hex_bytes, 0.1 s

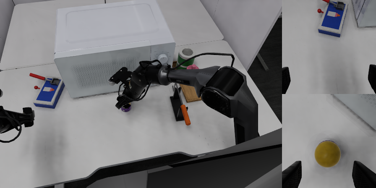R -51 717 504, -27 94 22, 64 0 77, 64. L -390 578 344, -11 75 65, 99 2 14, 99. Camera 796, 0 80 59, 100 0 0

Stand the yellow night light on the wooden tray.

8007FD8548008008005A8800800800800800800000
